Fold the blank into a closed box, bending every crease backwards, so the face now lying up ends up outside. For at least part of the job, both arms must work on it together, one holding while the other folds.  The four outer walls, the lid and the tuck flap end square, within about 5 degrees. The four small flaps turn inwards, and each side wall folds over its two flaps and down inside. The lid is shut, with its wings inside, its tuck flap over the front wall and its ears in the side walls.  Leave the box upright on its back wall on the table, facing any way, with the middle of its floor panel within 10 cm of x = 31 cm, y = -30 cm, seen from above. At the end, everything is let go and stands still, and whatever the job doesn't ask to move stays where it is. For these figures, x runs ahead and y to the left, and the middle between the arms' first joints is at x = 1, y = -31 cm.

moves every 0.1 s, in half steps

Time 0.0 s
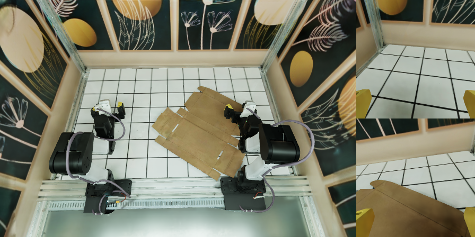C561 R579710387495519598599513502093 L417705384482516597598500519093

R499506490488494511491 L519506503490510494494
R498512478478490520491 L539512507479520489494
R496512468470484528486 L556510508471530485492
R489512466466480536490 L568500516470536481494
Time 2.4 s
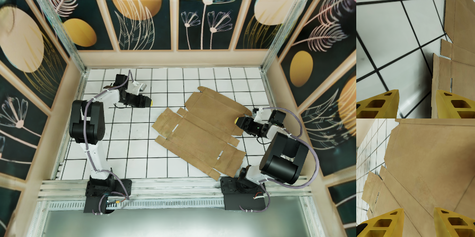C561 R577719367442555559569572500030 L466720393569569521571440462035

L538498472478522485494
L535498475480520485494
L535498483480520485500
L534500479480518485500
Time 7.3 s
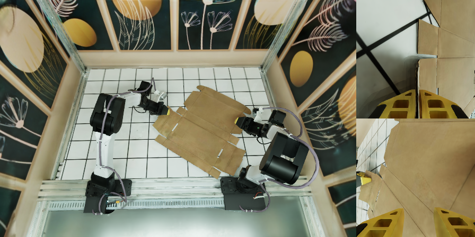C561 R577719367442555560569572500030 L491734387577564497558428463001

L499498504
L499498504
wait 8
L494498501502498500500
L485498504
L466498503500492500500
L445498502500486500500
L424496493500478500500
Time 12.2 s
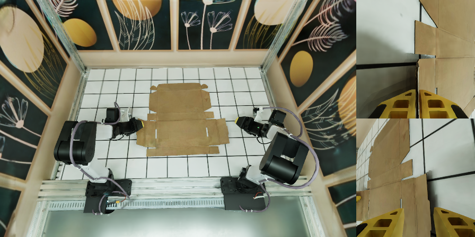C561 R577719368443555561569572501030 L457733369564564543569428503001

R482546534
R474562534497496503500
R481550521
R484546517
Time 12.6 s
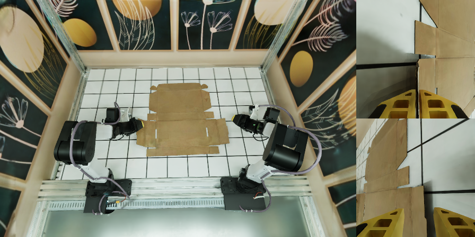C561 R575724374441554560569572503030 L457733369564564543569428503001

R483546513
R478552510492498502500
R480550501490498502500
R482544494492498502500
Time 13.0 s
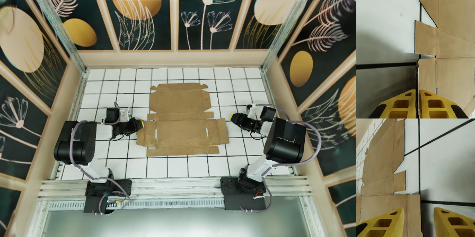C561 R574727377441554560569572503030 L457733369564564543569428503001

R483538490494500501500
R478540487492498502500
R475546482490498502500
R477548481490498502500
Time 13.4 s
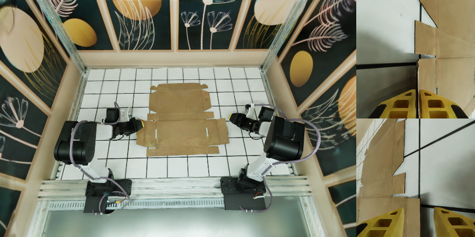C561 R572729378441553561570572504030 L457733369564564543569428503001

R477548481490500502500
R481542482490500502500
R485534481490500501500
R487532483492498500500
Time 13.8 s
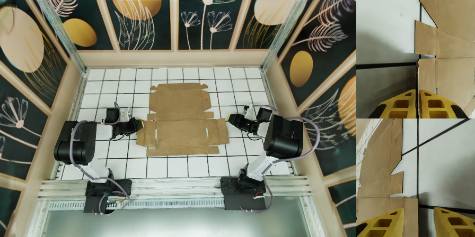C561 R572730378442553561570572504030 L457733369564564543569428503001

R487532481490498502500
R486530479490498502500
R486532479490498502500
R487528481490498502500
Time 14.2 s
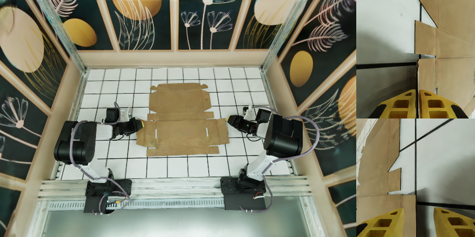C561 R571732377441554560569572503030 L457733369564564543569428503001

R493518489
R495516489494500501500
R495514487492500502500
R497514486492500500500
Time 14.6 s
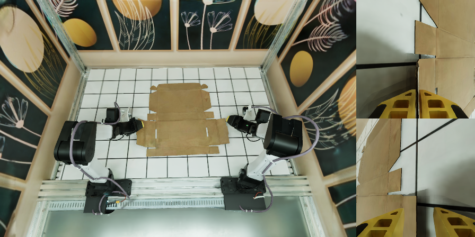C561 R570732378441553561569572505030 L457733369564564543569428503001

R497514486492500500500
R497514486492500502500
R497514488492500502500
R497514488492500502500
R497514488490500502500
R497514488490500502500
R497514488492500502500
R495512487489498488500
R493508487486496477500
R491510488487494474500
R491512488486496477500
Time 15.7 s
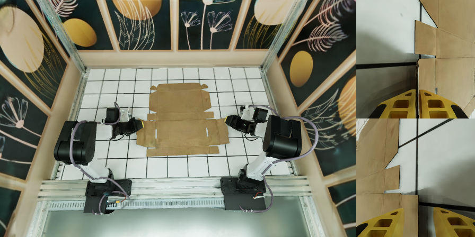C561 R569733377444559558575566505029 L457733369564564543569428503001

R495510489487496481500
R495510489487496481500
R491508488488498486500
R488506486489498490500
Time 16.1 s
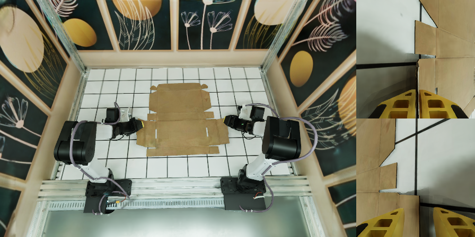C561 R567734377448564556580560505029 L457733369564564543569428503001

R484504487490500494500
R482504488491500498500
R480502487492500500500
R482502486492502500500
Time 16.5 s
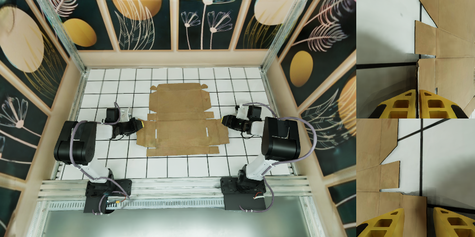C561 R565734377449566555581558506029 L457733369564564543569428503001

R482498486494506508500
R484496486498508517500
R484494486500510523495
R481490488501508527495
